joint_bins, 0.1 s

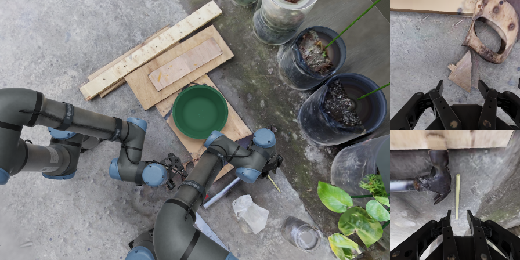R joints -66 -120 -100 -61 62 293, 624 -299 43, 4 -50 -87, 100 6 1, 36. L joints -130 -95 -133 -43 90 -50, 221 -60 45, 0 1 -100, 15 -99 -1, 76. Camera 339 -129 1202, 9 15 -99, 86 -52 0

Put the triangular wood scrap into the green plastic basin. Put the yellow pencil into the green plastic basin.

127 126 127 131 128 126 104 128 124 127 133 128 128 220
